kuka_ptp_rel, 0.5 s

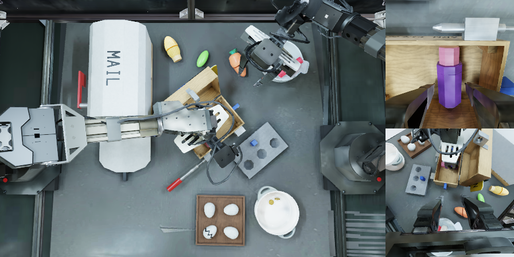R joints -55 12 16 42 77 -119, 202 -149 135, -51 43 -75, 64 76 0, 42. L joints 9 36 -13 -1 66 59, 77 -25 29, -2 0 -100, -63 77 1, 41. Camera -8 0 851, 11 -1 -99, 0 -100 1

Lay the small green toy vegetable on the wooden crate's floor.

R: PTP_REL {A1 2.07, A2 5.67, A3 -16.70, A4 -7.92, A5 7.09, A6 8.92}
R: GRIP(42.3)
L: PTP_REL {A1 -0.08, A2 -3.49, A3 -4.68, A4 -0.04, A5 8.20, A6 -0.25}
L: GRIP(42.0)
